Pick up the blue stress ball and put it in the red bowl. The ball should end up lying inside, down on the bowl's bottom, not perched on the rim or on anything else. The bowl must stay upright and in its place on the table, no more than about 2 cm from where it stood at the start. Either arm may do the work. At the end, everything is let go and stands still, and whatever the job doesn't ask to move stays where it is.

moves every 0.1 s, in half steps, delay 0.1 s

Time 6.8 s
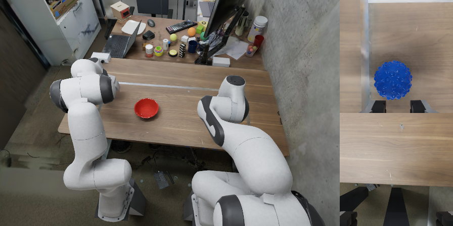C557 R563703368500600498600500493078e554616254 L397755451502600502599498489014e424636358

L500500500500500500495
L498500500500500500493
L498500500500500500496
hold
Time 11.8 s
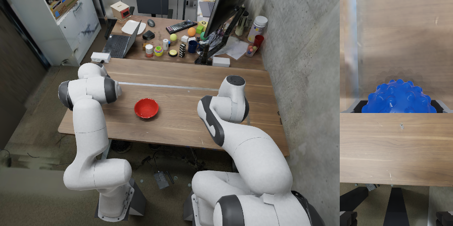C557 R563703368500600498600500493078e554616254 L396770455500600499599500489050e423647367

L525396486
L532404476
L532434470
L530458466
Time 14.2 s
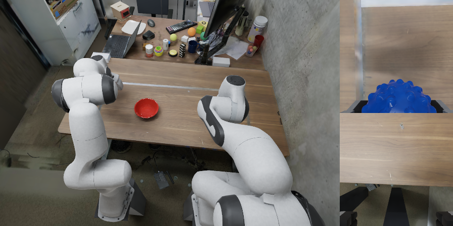C557 R563703368500600498600500493078e554616254 L403753452500600499599500489051e427634357

L638466442
L663458424
L670456415
L668462409
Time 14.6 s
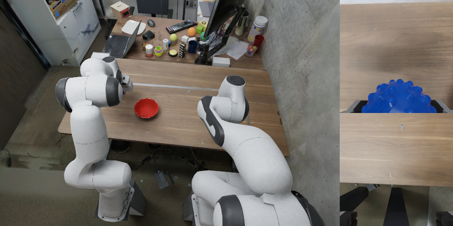C557 R563703368500600498600500493078e554616254 L423751447500600499599500489051e434630353

L660470410
L656486412
L652500417
L623532431
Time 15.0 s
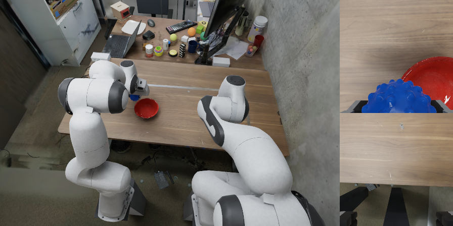C557 R563703368500600498600500493078e554616254 L450748435500600499599500489051e441624345

L594556447
L548576468
L515588487
L496588502
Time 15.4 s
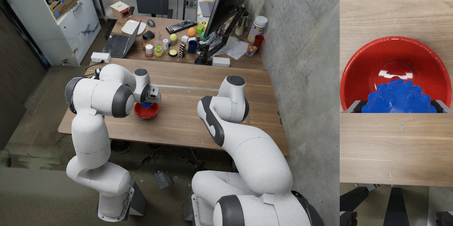C557 R563703368500600498600500493078e554616254 L466754426500600500599500488051e446624344

L493584509
L495566510
L497550514
L499534518
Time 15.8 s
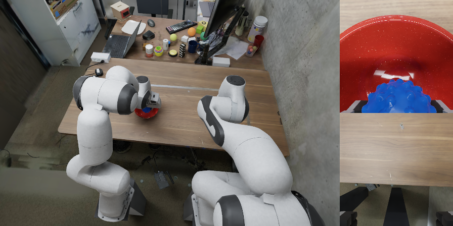C557 R563703368500600498600500493078e554616254 L465765425499600500599501488051e448629349

L499522520
L499516520
L499512520
L499510518
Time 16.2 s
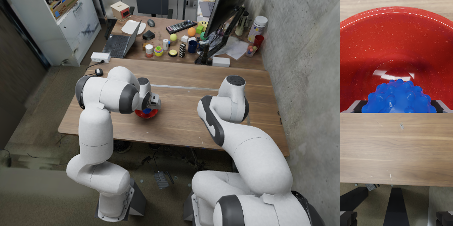C557 R563703368500600498600500493078e554616254 L465768425499600500599501488051e449631351

L499510518
L499510516
L499512516
L499510514
L501510510
L502506506
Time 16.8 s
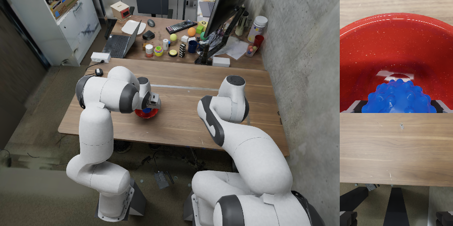C557 R563703368500600498600500493078e554616254 L465769427499600500599501489051e449631352

hold
hold
L502496498
L500494496
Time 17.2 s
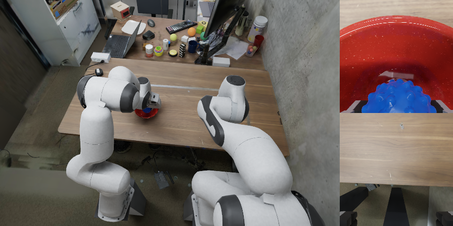C557 R563703368500600498600500493078e554616254 L465770428500600500599500489051e449633353

L498496496
L498496496
L498496496
L498496496
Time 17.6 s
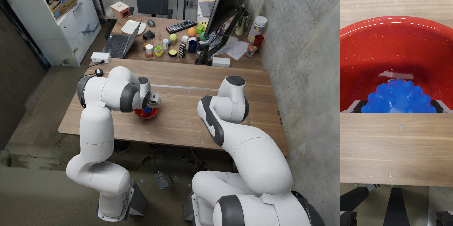C557 R563703368500600498600500493078e554616254 L465770428500600500599500490051e449633353

L498496496
L498496496
L498494496500500500520
L498492498500500500520
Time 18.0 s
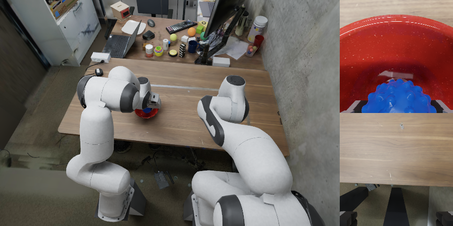C557 R563703368500600498600500493078e554616254 L465770427500600500599500489053e449632353

L498472498500500500515
L498454496
L498414494
L497380488
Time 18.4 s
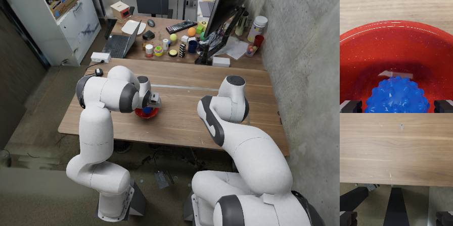C557 R563703368500600498600500493078e554616254 L465767428500600499599499489070e448631351

L495364480502500502509
L492362469502500502509
L489394461502500504507
L487426459
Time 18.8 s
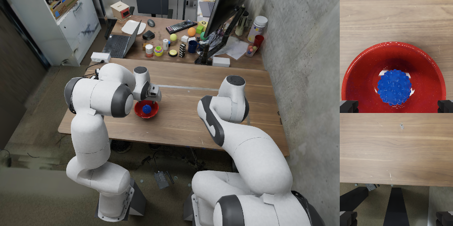C557 R563703368500600498600500493078e554616254 L466749428502600499599498489077e445623342

L487464465
L490490475500500506500
L491504483500500506500
L491508489500500506500
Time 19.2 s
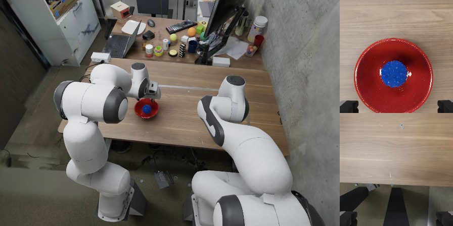C557 R563703368500600498600500493078e554616254 L466741425503600499599497489077e443618334

L491506491500500506500
L493506492502500506500
L494504494502500506500
L496502496
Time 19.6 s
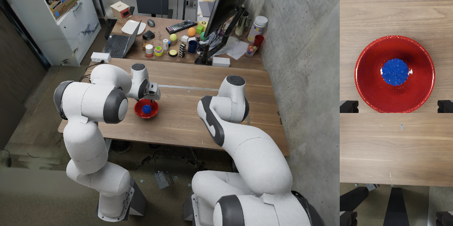C557 R563703368500600498600500493078e554616254 L465741424502600499599498488077e443618334

hold
hold
hold
hold
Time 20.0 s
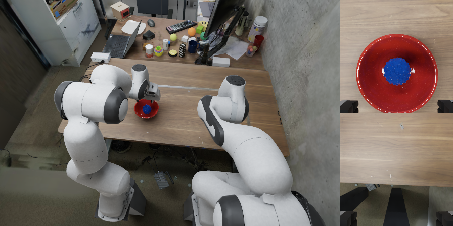C557 R563703368500600498600500493078e554616254 L465742423500600499599500489077e443618334

hold
hold
hold
hold
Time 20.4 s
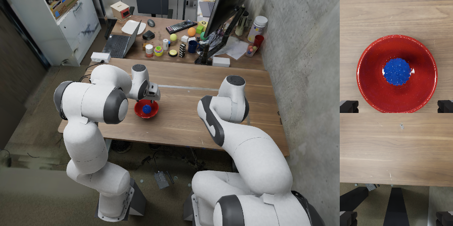C557 R563703368500600498600500493078e554616254 L465742423500600500599500489077e443618334

hold
hold
hold
hold
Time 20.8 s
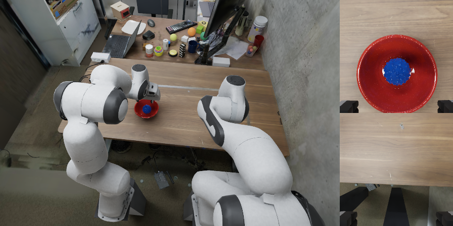C557 R563703368500600498600500493078e554616254 L465741423500600500599500489077e443618334

hold
hold
hold
hold
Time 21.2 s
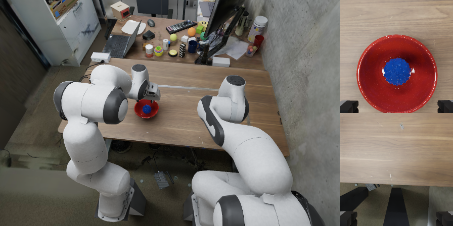C557 R563703368500600498600500493078e554616254 L465741423500600500599500489077e443618334

hold
hold
hold
hold
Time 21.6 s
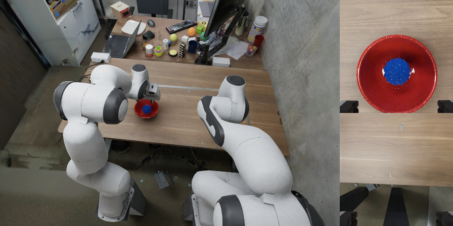C557 R563703368500600498600500493078e554616254 L465741423500600500599500489077e443618334

done
